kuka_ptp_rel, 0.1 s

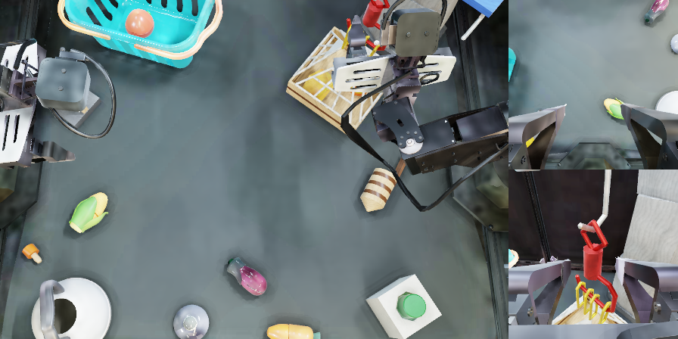R joints 13 -11 37 -74 91 117, 144 -188 265, 97 7 -23, 8 -100 1, 46. L joints -1 -35 30 0 76 -1, 0 230 242, 0 -34 -94, -100 1 -1, 61. Camera -242 -14 848, 29 0 -96, 0 -100 0

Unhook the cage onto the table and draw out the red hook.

R: PTP_REL {A1 -0.59, A2 -0.04, A3 0.17, A4 -0.24, A5 -0.52, A6 0.01}
R: GRIP(46.7)
